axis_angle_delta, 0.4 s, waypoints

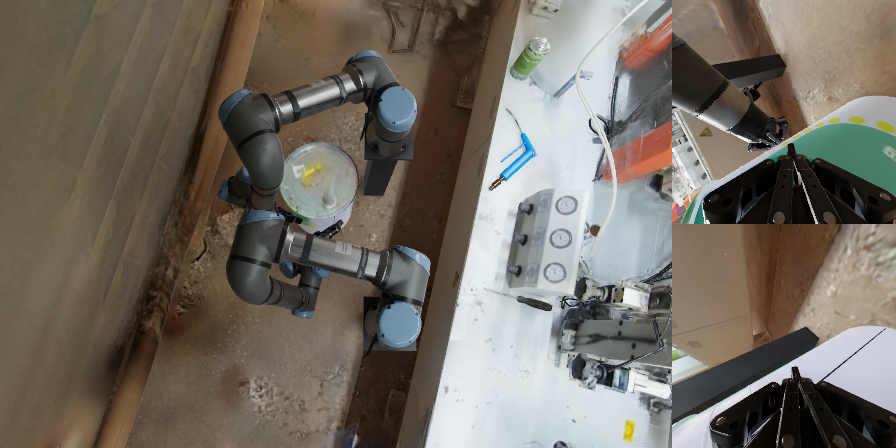R -156 75 -337, 59 65 -48, -55 -10 -83, 0. L -316 72 -297, 84 -26 -47, -31 48 -82, 0. Camera -165 -284 1435, 0 20 -98, 100 2 0

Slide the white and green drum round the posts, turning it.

right position: -0.9 1.6 0.4; rotation: 0.82 0.54 0.19 0.5; gripper: 0.0
left position: -0.3 1.9 0.1; rotation: -0.87 -0.37 -0.34 2.6
